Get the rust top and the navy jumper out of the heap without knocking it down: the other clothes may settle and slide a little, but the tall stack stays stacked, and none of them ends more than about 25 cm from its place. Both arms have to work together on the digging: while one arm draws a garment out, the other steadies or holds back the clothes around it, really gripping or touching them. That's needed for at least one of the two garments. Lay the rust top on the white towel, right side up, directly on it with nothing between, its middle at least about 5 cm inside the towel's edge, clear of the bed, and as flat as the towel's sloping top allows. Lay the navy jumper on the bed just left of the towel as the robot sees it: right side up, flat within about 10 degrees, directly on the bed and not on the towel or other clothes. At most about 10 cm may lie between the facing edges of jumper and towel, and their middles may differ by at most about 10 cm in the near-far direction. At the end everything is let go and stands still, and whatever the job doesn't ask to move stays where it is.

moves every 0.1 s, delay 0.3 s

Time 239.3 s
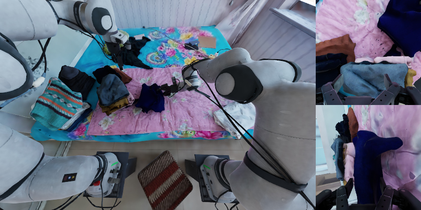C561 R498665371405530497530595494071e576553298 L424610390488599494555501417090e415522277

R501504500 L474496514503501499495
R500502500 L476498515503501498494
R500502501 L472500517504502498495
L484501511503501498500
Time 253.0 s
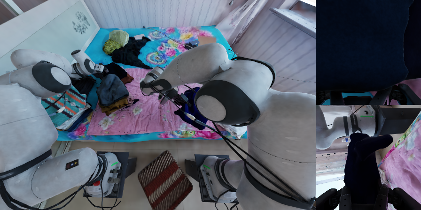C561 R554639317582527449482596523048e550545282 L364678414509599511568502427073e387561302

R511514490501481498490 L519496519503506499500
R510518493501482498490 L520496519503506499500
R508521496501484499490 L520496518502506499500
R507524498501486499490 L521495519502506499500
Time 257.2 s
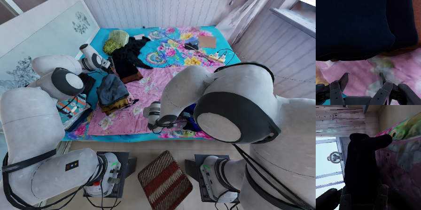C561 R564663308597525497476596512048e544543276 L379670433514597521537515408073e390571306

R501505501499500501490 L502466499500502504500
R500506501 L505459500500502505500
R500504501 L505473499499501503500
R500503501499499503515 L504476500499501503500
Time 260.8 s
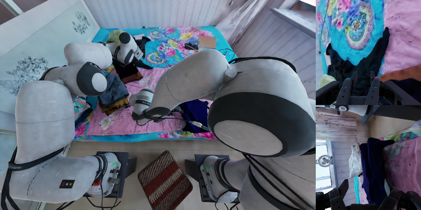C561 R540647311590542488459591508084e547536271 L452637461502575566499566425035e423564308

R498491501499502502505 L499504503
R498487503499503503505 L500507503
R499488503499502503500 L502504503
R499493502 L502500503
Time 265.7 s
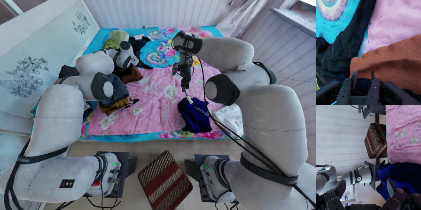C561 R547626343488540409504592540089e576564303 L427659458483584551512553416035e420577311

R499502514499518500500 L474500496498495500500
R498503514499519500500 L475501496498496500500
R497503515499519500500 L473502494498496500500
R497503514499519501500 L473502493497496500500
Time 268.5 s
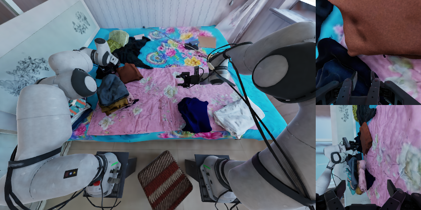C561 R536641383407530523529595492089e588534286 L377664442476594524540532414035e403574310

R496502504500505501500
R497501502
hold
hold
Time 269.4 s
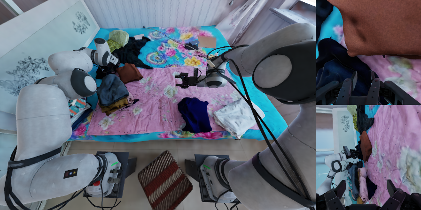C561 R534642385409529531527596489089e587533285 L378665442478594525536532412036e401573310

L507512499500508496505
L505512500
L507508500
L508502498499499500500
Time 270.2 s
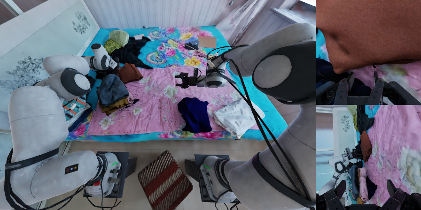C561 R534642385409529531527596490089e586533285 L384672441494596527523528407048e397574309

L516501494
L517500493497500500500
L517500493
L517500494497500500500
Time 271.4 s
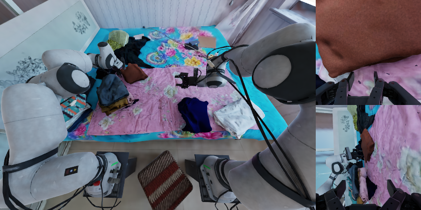C561 R534642385409529531527596489089e586533285 L400671434496598520523520405048e401567308

L507500498
L508501498
L509501497499500500500
L510500497
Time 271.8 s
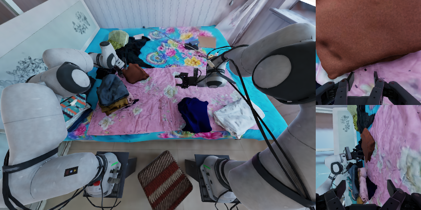C561 R534642385409529531527596490089e586533285 L402671433496598518523519404048e403566308

L507500499
L505500500
L502500500
hold
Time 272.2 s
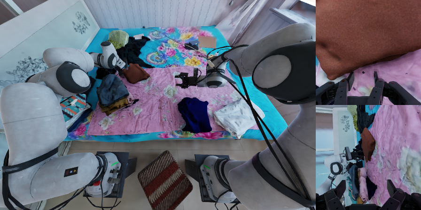C561 R534642385409529531527596490089e586533285 L405671432496598517523518404048e403565308

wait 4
L492491504501504500500
L482482507503509500500
L477482518507513502508
L480493524509515504508
L490504530510515505510
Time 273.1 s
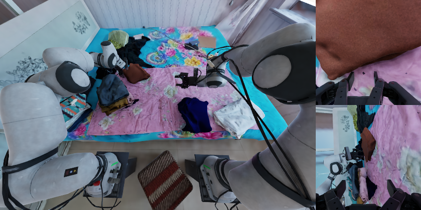C561 R534642385409529531527596490089e586533285 L403668434497598519516520403048e402566308

L489503533509515505500
L485500532509515505506
L487501531509515504500
L492510521506509502500
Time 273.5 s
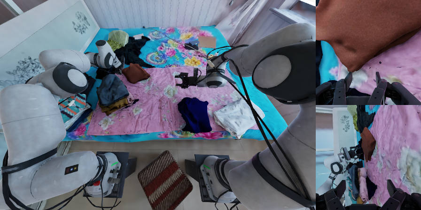C561 R534642385409529531527596490089e586533285 L397666445496594533493533406060e399570308

L496516512502502501500
L499516506
L500514504
L498511501
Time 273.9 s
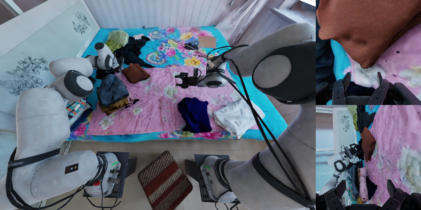C561 R534642385409529531527596490089e586533285 L394669453498591541479540411063e398581310

L499509499
L503504497498500501500
L506503495497500501500
L507501495496500501500
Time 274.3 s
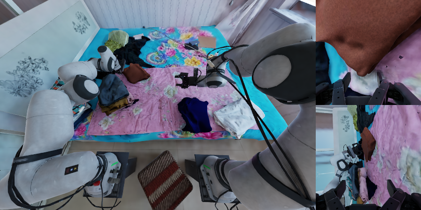C561 R534642385409529531527596490089e586533285 L395674454498591541479540411063e400587311

L506500495497500501500
L507501494497500500500
L511502493497500500500
L514502492496501500500
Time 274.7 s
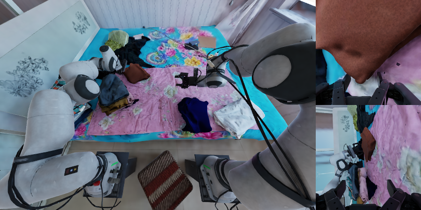C561 R534642385409529531527596490089e586533285 L399674452498593537479536409063e402586311

L515503492496501500500
L515503491496500500500
L515504490497500500500
L516504489496501500500
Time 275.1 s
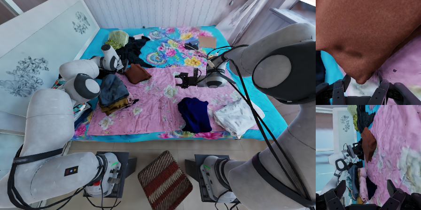C561 R534642385409529531527596490089e586533285 L403674450498594533478532408063e403584311

L516503490496501500500
L515503491496500500500
L515503492497500500500
L512503493
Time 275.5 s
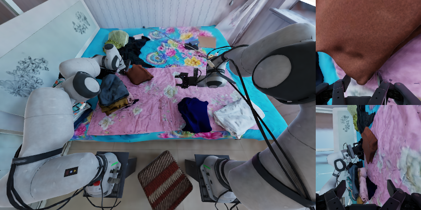C561 R534642385409529531527596490089e586533285 L409674447498595530478529407063e405581311

L505503495498500500500
L504502495
L506502495498500500500
L508502494497501500500
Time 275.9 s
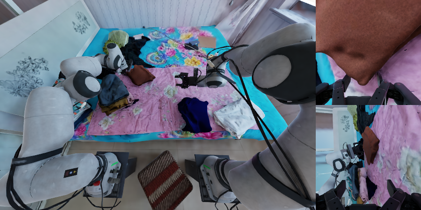C561 R534642385409529531527596490089e586533285 L413674445498596527478526406063e406580311

L508502495
L507502496
L504502497
L502502498
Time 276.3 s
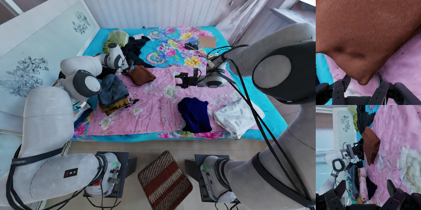C561 R534642385409529531527596490089e586533285 L416674444498597525477524406063e407579311

L501502498
L500502499
L500502499
L500502499
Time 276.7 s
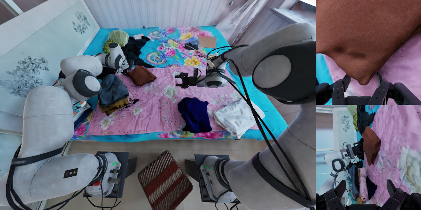C561 R534642385409529531527596490089e586533285 L416674443498597525477524406063e407579311

L500502499
L500502499
L500502499
L500502499
L500502499
L500502499
L500502499
L505501498498500500500
L509501496498501500500
L515501495498502500500
L519501494498503500500
L522500494499503500500
L522500493499503500500
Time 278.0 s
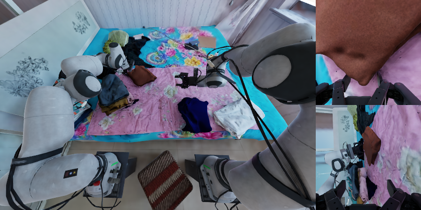C561 R534642385409529531527596490089e586533285 L418674442498597524476522406063e408579311

L521500493500503500500
L519499494500502501500
L520499495500502501500
L522498495500503501500
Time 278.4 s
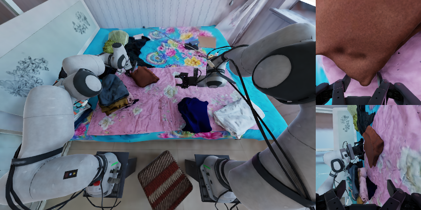C561 R534642385409529531527596490089e586533285 L426675440499597522472521406063e410577311

L520498495
L519498495501502500500
L515495498501502501500
L511491500500502501500
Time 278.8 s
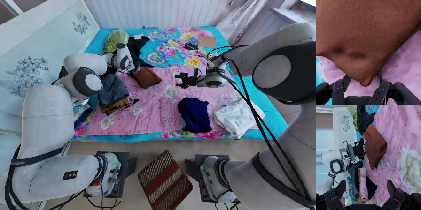C561 R534642385409529531527596490089e586533285 L433675437499598522469520407063e412574311

L502481504501500500500
L495472507502498499500
L497465502505492495500
L504464494507488492500
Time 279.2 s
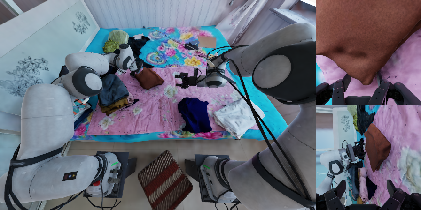C561 R534642385409529531527596490089e586533285 L438673437499598522466521408063e413570310

R495505511498499499500 L513470485510487493500
R489510523496499498500 L516476481510486496500
R485513529495498497500 L520486478510486500500
R486511525495498498500 L521491477510487502500
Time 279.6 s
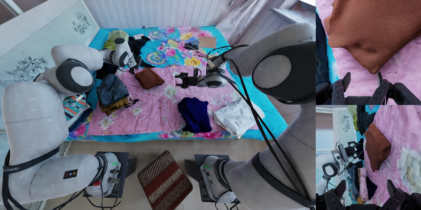C561 R534643386409529531527596489089e586535287 L440660435504595531483531407063e412559306

R493506517496499498500 L516493482508491503500
R494506518496499498500 L515493482508491502500
R490508520496498498500 L515492483509488502500
R490509519497498499500 L516493482509490502500
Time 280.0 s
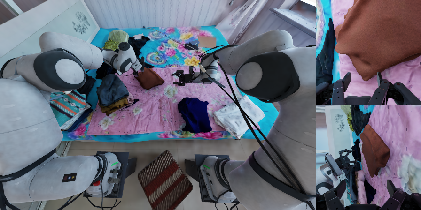C561 R528647396410533527530594483089e583542292 L450657425498591542498542409063e418545299

R491510519496499499500 L519492481508490503500
R492508519496499498500 L516491482509489502500
R492505519497499498500 L516492484508491502500
R490507520496499498500 L518491482509491502495
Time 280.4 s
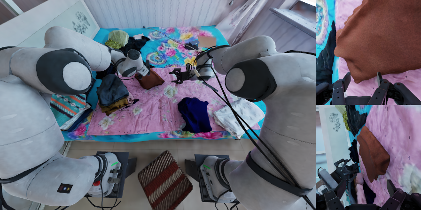C561 R524651403410536524531593479089e581549297 L458656417489586549511550414063e429539293

R492509520495499498500 L516491483509489502495
R493507520496498498500 L516492483509491502500
R496504510 L519490482508490502500
L517490482509488502500
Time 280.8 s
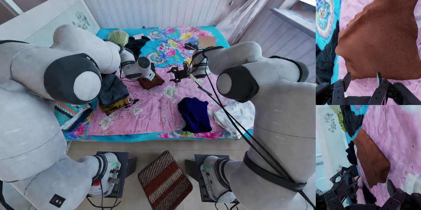C561 R520653411411540521534590474089e579556300 L465655408480580556521560423058e440536286

R502498499 L516491483508491502500
R501498499 L520493482509491502500
L517495482510488501500
L515495485508491502500
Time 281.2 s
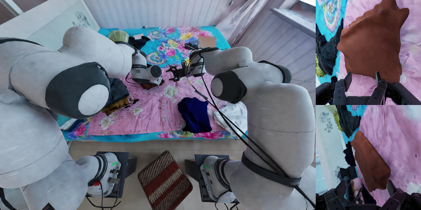C561 R519655414411541519535590473089e579561302 L474653398468573560529568433058e449534280

L518501485511497505500
L513509486514499507500
L509508489511500506500
L512507490510500505500
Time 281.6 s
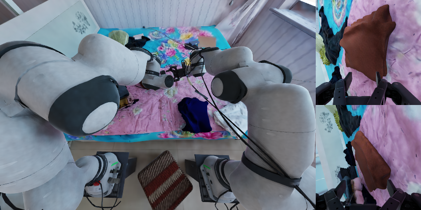C561 R519655414411541519535590473089e579561302 L481653390459565564534576445058e457535274

L506504497510500504500
L507510494510500505500
L510507494507500503500
L507500502504500500500
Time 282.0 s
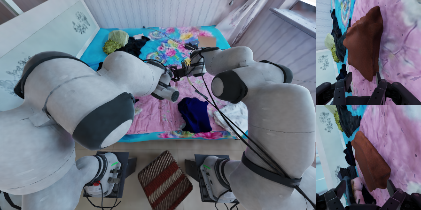C561 R519654414411541519535590473089e579560302 L484659384454551572527586456058e464539271

L500501507
L500506506
L504505503
L505503504
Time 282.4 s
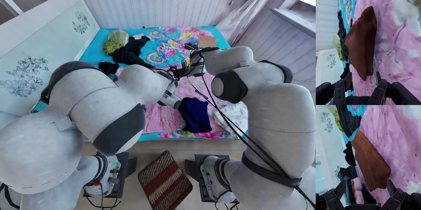C561 R519654414411541519535590473089e579560302 L485663382452546574524589461058e469544271

L503501504
L503502504
L503502504
L504499505
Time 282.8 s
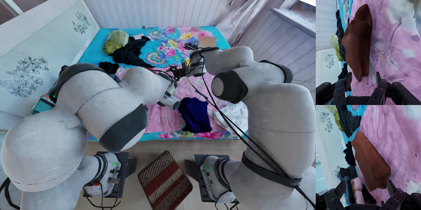C561 R519654414411541519535590473089e579560302 L486667381452546574524589461058e470546272

L503496505
L503495505
L503495504
L503495504
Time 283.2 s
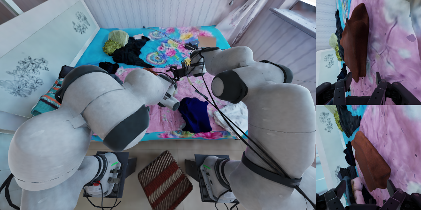C561 R519654414411541519535590473089e579560302 L486669381452546575524589461058e471547272

L503495504
L503495504
L503495504
L501497503
L500498502
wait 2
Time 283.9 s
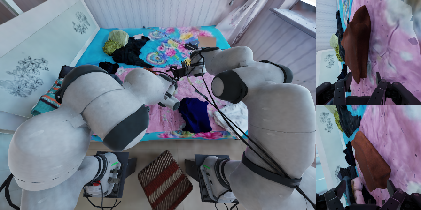C561 R519654414411541519535590473089e579560302 L486668382452546575524589461058e471547272

hold
L496501508
L491503516500499500500
L488505521
L490506521500498500500
L492504517
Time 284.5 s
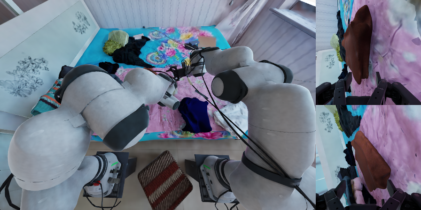C561 R519654414411541519535590473089e579560302 L484668385452545575525589462058e470548273

L493503515
L493501512
L494499511
L495500510
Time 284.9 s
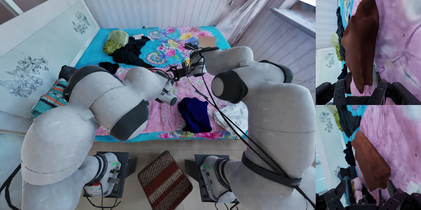C561 R519654414411541519535590473089e579560302 L480670392450545574525589463058e469551277

L496501510
L495501510
L495500510
L496494508
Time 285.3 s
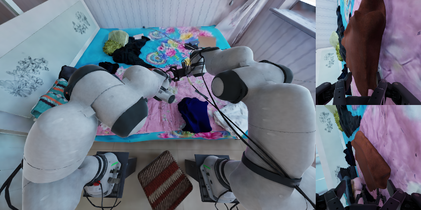C561 R519654414411541519535590473089e579560302 L477669396450545574525589463058e468552279

L497489507
L498484506
L498483504
L497484504
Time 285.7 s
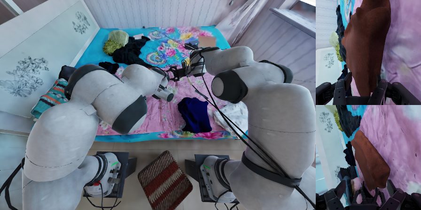C561 R519654414411541519535590473089e579560302 L476668399450545574525589463058e467551280

L497485504
L497484504
L497484504
L497484504
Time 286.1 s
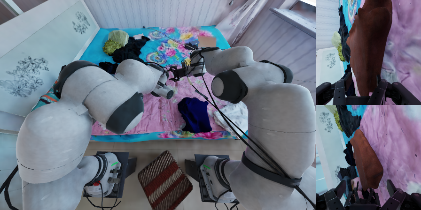C561 R519654414411541519535590473089e579560302 L475661401450545574525589463058e465548279

L497485504
L498491502
L499496500
hold
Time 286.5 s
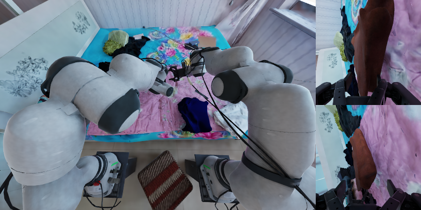C561 R519654414411541519535590473089e579560302 L474655402450545574525589463058e463545279

hold
hold
hold
R489504499502503507500
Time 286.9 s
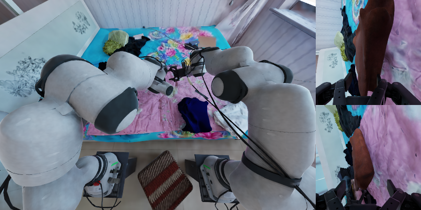C561 R519654414411541519535590473089e579562302 L474654402450545574525589462058e462544278

R478508499503505515500
R475513499504505516500
R479511501504504514500
R484501505502502507500
R486501505
R487502507
